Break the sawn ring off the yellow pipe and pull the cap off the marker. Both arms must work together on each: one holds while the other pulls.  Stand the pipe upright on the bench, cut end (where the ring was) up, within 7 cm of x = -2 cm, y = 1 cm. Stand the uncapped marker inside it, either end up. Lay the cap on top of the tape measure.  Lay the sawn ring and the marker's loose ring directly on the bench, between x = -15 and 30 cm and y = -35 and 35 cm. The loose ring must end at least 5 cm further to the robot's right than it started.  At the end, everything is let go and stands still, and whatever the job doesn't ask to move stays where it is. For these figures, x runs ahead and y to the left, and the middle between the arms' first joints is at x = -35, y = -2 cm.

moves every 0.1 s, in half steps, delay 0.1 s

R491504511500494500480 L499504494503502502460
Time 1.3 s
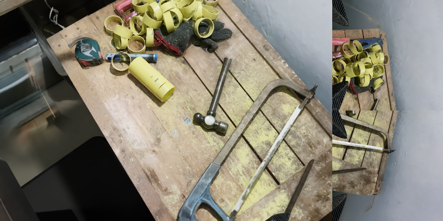C572 R565627239550559564578502438095e464616177 L470627372577557529535501406095e375616296

R483508522500490500480 L500510490503504505460
R466516540497482500483 L500518480505506509460
R455520551497476500492e497486465 L501522473509508512460
R457520548497476500500e503484461 L502522471509510512463
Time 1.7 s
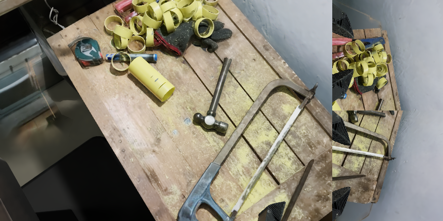C572 R561629245544559568584501445075e463616176 L470629370575560529532506405055e372615296

R459522542497476500500 L501524473509510512473e461478507
R456522549497474500500 L500524472510510513485e461476510
R453524550497476500500 L499526469509510512495
R453522552497474500500 L502526468509510512500
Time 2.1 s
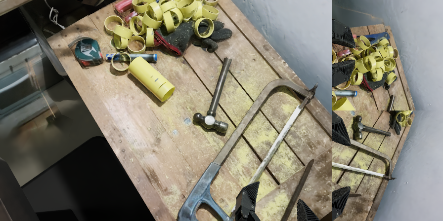C572 R552633255531560574592500461075e464613170 L470634365571564529525515404024e366611297

R452522554497474500500e533488468 L502528468509510515500
R453520552497474500500e539488470 L503524467509510512500
R454522548496474499500 L500524467509510512500
R455520554497474500500 L500526467509510515500
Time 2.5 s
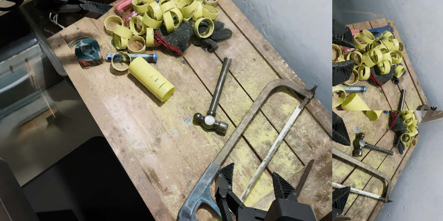C572 R543637265518561577597500478075e469611166 L471639360567568529518523404023e361608300

R456518552498474499500 L502526468507510513500
R458518553498474499500 L503524467509510512500
R455520554497474500500 L499526469510510513500
R458516553497474498500 L502526466509510512500
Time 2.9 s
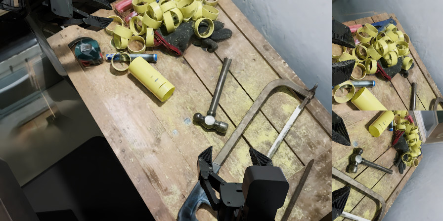C572 R533641276503562578600500496075e477612166 L471644355563572530509531406023e359605304

R458516553497474498500 L502526468509510512500
R455518557498472499500 L503524467507510513500
R458516553498474499500 L504522470509510512500
R459516552498474499500 L506520469510512510500e513502526
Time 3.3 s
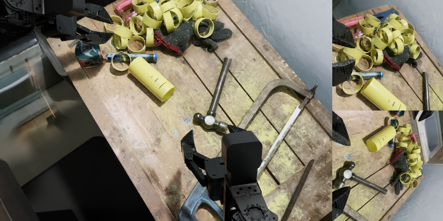C572 R524645287489563577599500514075e486612170 L470649349558576531501538407023e359604311

R457516555498472499500 L502524468509510512500
R461518553498474499500 L503526467507510513500
R459516555500476497500 L505524471510510513500
R458516556500474497500 L507522472510510513500
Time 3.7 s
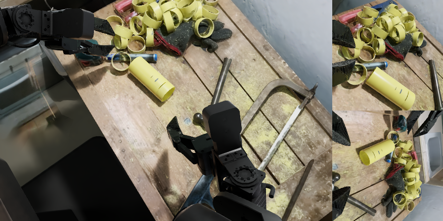C572 R514650299474565572594499534075e495613178 L471654343552578534490545411023e363604318

R455514557498474499500 L505522471509510512500e531512522
R461514556498476499500 L505520474510510510500e530514516
R457514558498474499500 L501530463507510513500
R458514556498474499500 L504526470509512512500
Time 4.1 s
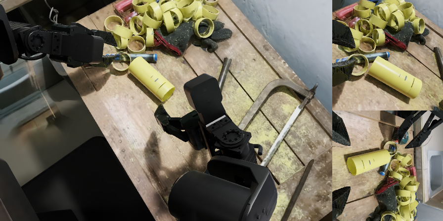C572 R506653308463566566587500549075e501614187 L471657339548580536482549415023e368607321

R463510553500478500500 L503530464506510512500
R471508543500482500500 L501522476507508511500e518520474
R476508534501484498500 L502520478504506508500
R481506528501488498500 L500516484502504507500
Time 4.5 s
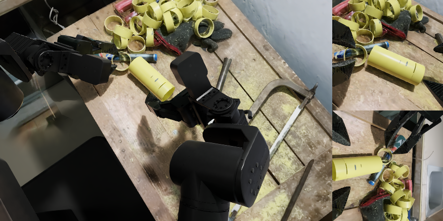C572 R498656317454566559579500562075e505614197 L471662334545581537473552419023e373611317

R483506522498490499500 L500508490503502505500
R485502519498492499500 L502508491503502502500e496508469
R489500517500494500500 L502510491503502502500e490506464
R490502513 L494510495
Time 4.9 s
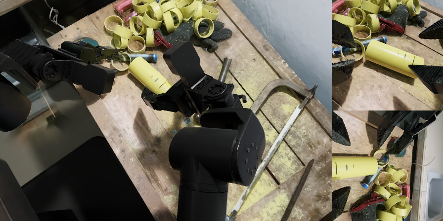C572 R495657321450567556575500566075e507614203 L472663332543582538470553421023e374613315

R491502511500496500500 L497508495500502503500
R490502510500494500500e514492511 L498504496e489504466
R493500509e517492511 L498504496502502504500e488504454
R497502508501496498500 L491510495
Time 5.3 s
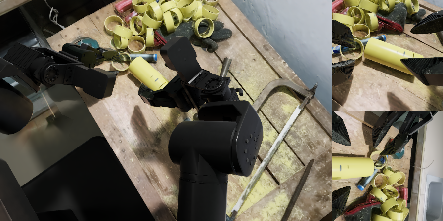C572 R493657323448566554573501569075e508613205 L472664331543582539468554422023e373613310

R499502504 L497508498
Le493500477
Le493500477
L494504501
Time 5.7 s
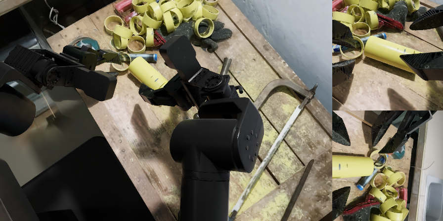C572 R493658323448567554572500570075e509612206 L472664330542582539468553422023e372614305

L497502500
hold
hold
hold
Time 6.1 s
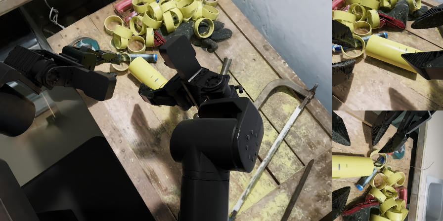C572 R493658323448567554572500570075e509612206 L471665330542582539468553422023e371614304

hold
hold
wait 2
R498514503 L501516506496500505500
R496528505 L503530510495498509500
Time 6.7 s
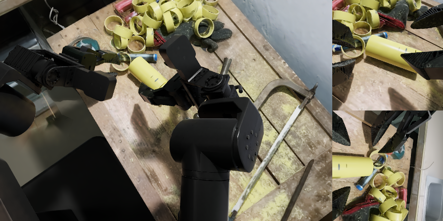C572 R493658324448566554572500570075e509613206 L471666330541583538467552421023e372614303

R492546507497498500500 L508532516495496509500e520512475
R491560508 L509532515494498508500e518512468
R494552508 L499522512496496505500
R496540505 L498508506
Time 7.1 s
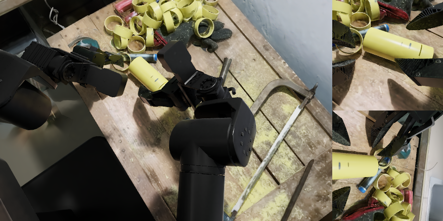C572 R492667325447567553571500570075e507613208 L472672332535587535465547419023e375616301

R498520503500500500460e508496503 L500500500500500500477
R498508499500500500460e510494500 L500500500499500502477
R505502497498500499460 L500500500499500502485e499500492
R505502497498500499460 Le497500490
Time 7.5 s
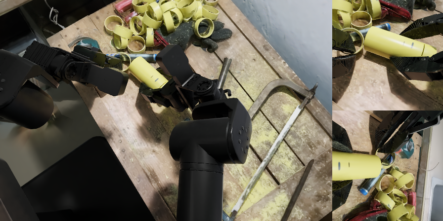C572 R491671326447566553571500571051e508613209 L472672332534587535465546419004e375616300

R504502498498500499460
R502502497498500499460
R505480494 L500484497
R509458492 L498468496
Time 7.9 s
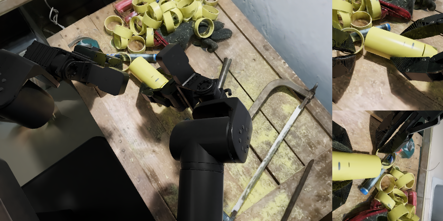C572 R491670326447567552571501571051e508613209 L472672333534587535465546418004e375616299

R511442496 L502460494
R511440496 L504458495
R507462498 L502474497e501502483
R504484501 L504490498e498500483
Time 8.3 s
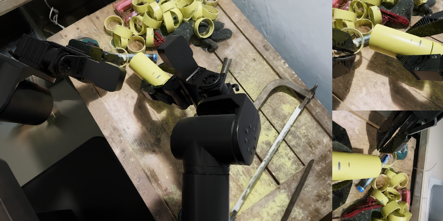C572 R492661324447567552571501571051e510612207 L472665332534587535465546419004e376617299

R502498501
hold
hold
hold
hold
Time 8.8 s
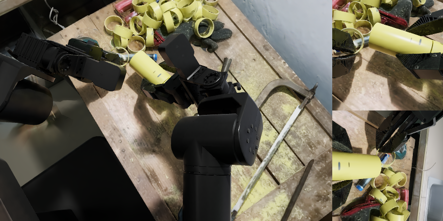C572 R493660324448567552571500571051e511611207 L472664332534587535465546418004e376617297

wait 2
R509496482501504496490 L500502487492500497498
R519494464500510490490 L500502477484498495498
R527496443501514486490 L497502472479496494498
R528494433501514483490 L498502468478496493498
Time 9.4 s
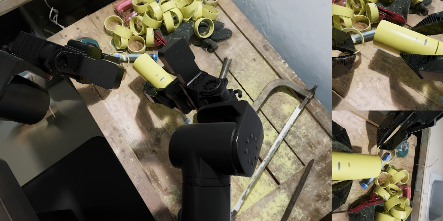C572 R496658319455570556575495566051e510611200 L472665327537589526467539414004e375616297

R530496427499514482490 L496502466476496491498
R515498456500508490490 L495500483485498496498
R511502463501506493490 L495500478481496495498e488494480
R519498459501510488490 L498504458469494491498e481490470
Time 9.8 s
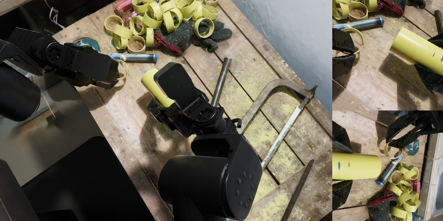C572 R500657310465573559578488561051e510610189 L472665322540590515470528409004e372615295

R513500467513476467490 L494504449463494489498
R500502484524440447490 L493502451463494489498
R504510488524428440490 L493512467473494492498
R509510492526428439490 L493522477481494495498
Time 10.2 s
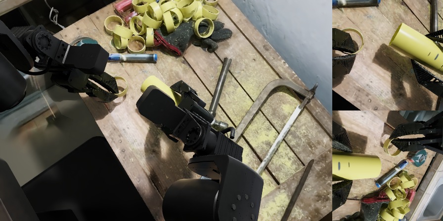C572 R501656306469573561554460574052e515605181 L472666311547588493474506404004e368613289

R512508494527430440490 L493528489488496499498e487492494
R511508493527430440490 L496528499e489494511
R511504496527430440490 L495518503502500501518
R508502496526430441490 L497508500502500501518
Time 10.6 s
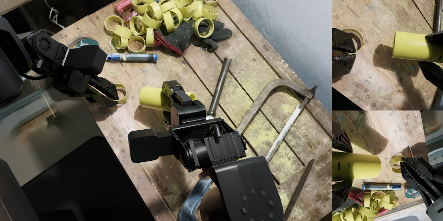C572 R501657305470573561488434574052e525597182 L471670308549586488476500403005e366611287

R508500499527428440490 L497494500498506499514
R508500499527428440490e527478527 L498482499497510498506e487494533
R507498501529430441490e523480523 L508460503496520492500e488494551
R502494504529430444490 L519442502494528488500
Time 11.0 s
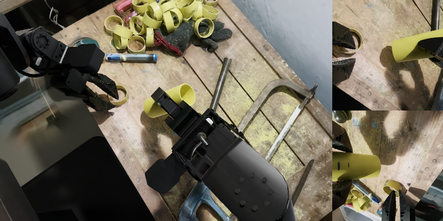C572 R502658305470574560427442537052e532591186 L471668307550585483470498405020e365610291

R497496500525432446490 L534440512496528486540
R498496499525436449490 L548444510494528485540
R498498496517454465490 L540462511497520490540
R498500493514456466490 L541464512497520490527
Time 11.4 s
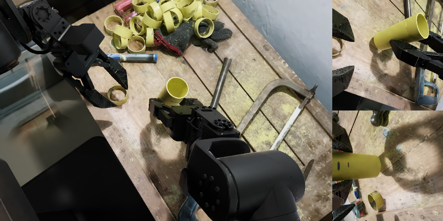C572 R503657306470574560405472487052e536586189 L477657307552579468451496413053e367612302

R500500497520446455490 L550456501493526489516
R494500495516456464490 L544462512497518490508
R495502493507480485490 L547460512497520490500
R499502494 L548458504493524489500
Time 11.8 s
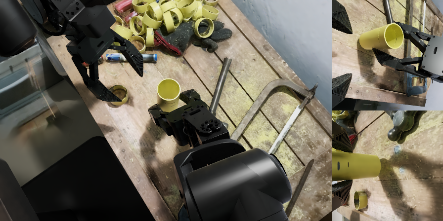C572 R503657306471574560410499457052e538582189 L486649306551574456438496422074e375614310

R501502496 L545462510496520489500
R501502496 L537468509497516490500
R498502496 L532472505498514493500
R498502496 L529476505497512495500
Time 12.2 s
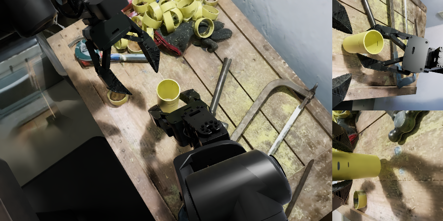C572 R503657305470574560410500456052e538582189 L493642307549569446427498432074e384616318

L524480501497510495500e523492536
L519486502498508496500e513490536
L512490504501506498500
L512492501500506497500
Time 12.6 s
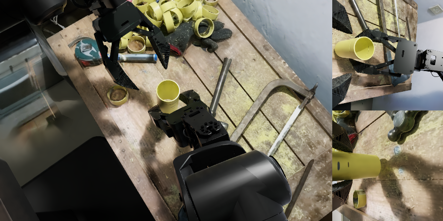C572 R503657305470574560410500456052e538582189 L497638307547566441422499437074e389615323

L510492500
L509494502498504499500
L508492499e507490523
L508494499498504499500e506488525
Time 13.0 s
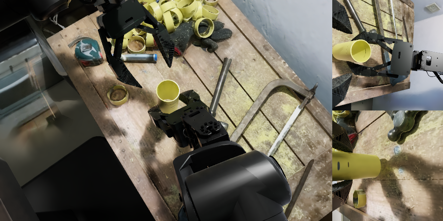C572 R502657305470574560410500456052e538582189 L499636307546565439420500439074e391614325

L505496504
L503498502
hold
hold
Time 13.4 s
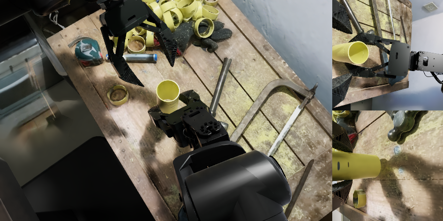C572 R502657305470574560410500456052e538582189 L500635307546564439419500441074e391613328

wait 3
L507508495
L510514490
L518520481
L523524475
L519522476
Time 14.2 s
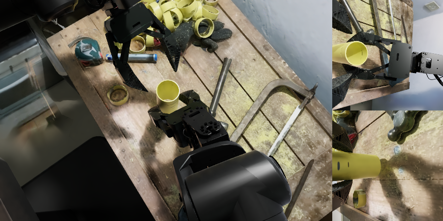C572 R502657305470574560410500456052e538582189 L503638305545565439420500440074e393614327

L515516484500502500500
L509508492500502500460
L504502498500502500460
L502500501500500500460
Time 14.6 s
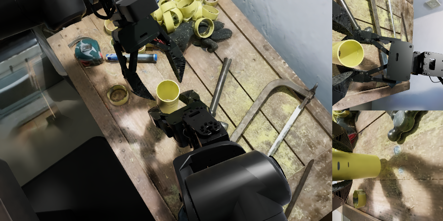C572 R502657305470574560410500456052e538582189 L505641302544565438419499441059e395615326

L503498500500500500460
L501498498500500500460
L500498500501500498460
L500494500
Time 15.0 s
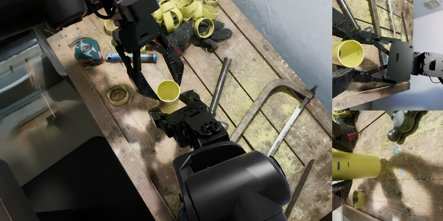C572 R503657305470574560410500456052e538582189 L505641302544565438419499441051e395615326

L500492500
L501480498
L503468500
R503502500 L504460498
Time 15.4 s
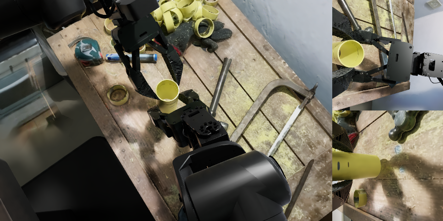C572 R502657305470574560411500455052e538582189 L504640302544565438419499441051e395615326

R503504500 L504462498
L502480501
L500492503
hold
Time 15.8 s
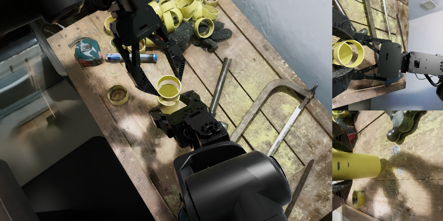C572 R503657305470575560410500456052e538582189 L505634301545565438419500442051e397614328

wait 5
R500504500 L493510515497496500490
R500510500 L485518532497492500490
R500516497497500500490 L476530550499486502490
R498518499 L471536556500484500490
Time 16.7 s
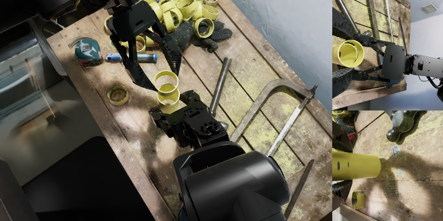C572 R503658305471574560410500456052e538582189 L503636306547564439421500439051e394614327

R498518499496500499490 L469540559500484500490
R497512498 L479528537499490502490
R498508499 L486540524499490502490
R501510498 L487556523500486500490
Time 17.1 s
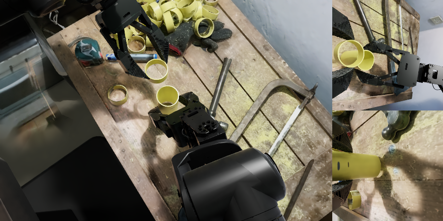C572 R503661305471576559410500456052e538583191 L499642315553564444427500432051e386614323

R498510499 L483566522498484503490
R497506498500500500528 L486568514498484503490
R498502499500500500528 L491572508499484502490
R500500500500500500525 L490578503497486500490
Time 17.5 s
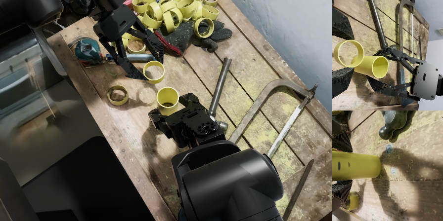C572 R503662305471576559410500456060e538584191 L497654320558564450435500424051e381614318

R500500500500500500511 L493552502497492500490
L493552502499492502490
L498562506500492500490
L494548498498494503490
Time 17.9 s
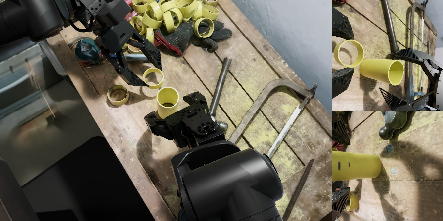C572 R503662305471576559410500456078e538583191 L496666321562563454440500420051e379615313

R503490492 L495526496
R507482485 L500518497
R518462471 L500516497500500500517
R524446463 L501508496500500500517
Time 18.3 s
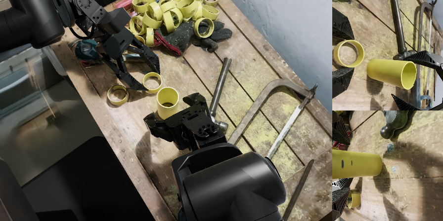C572 R502660303470575559410499456078e538582189 L496672321562564455442499419051e379616312

R524458473 L501502496500500500514
R520452481 L500492497500498503507
R513438480 L498482499502494504500
R516448490 L500484497
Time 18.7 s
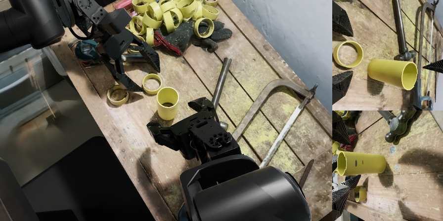C572 R505650297470576558410499456078e539576183 L495671321562565456443498418066e379616311

R514466496 L495468503502486507500
R507472495 L489450511504476514500
R507480498 L475448519506474512472
R506492499 L459466526506472515472
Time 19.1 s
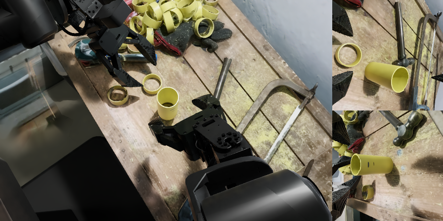C572 R506643296471576559410499456078e540572181 L493664323562570465454497411064e377615309

R504498498 L447486535505472517478
R504498498 L446492536504474514492
R506498499 L461500527505482509500
R506500499 L462498526505484509500
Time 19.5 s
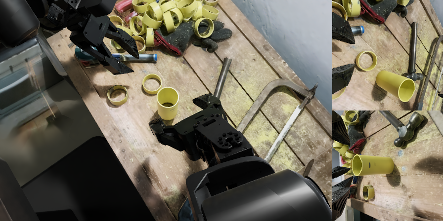C572 R506642296471576559410500456078e540572180 L483661330559578480472496404039e373614307

L454500532504480514500
L461498527504482511500
L470498519502486507500
L471500520502488507500
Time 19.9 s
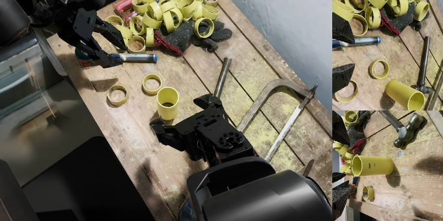C572 R507642296471576559410500456078e540572180 L475661336555583489485497401039e371613306

L474500520502490507500
L480500515503492505500
L484500510502492504500
L487500507502494504500
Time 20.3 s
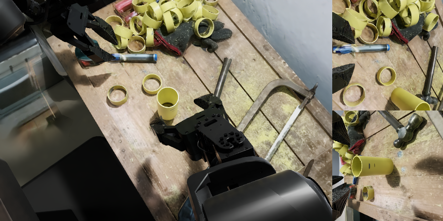C572 R507642296471576559410500456078e540572180 L471661340552585494492498400039e370612307

L489500507
L492500507502496501500
L491500505500496503500
L491500505500496503500
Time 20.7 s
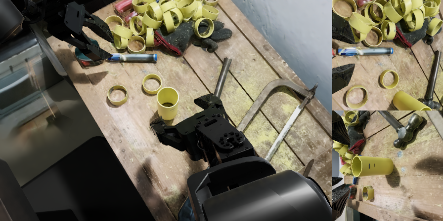C572 R507642296471576559410500456078e540572180 L468661341551586497495499400039e369612307

L492500507502496501500e506506489
L496500505e506506487
L500504497
hold
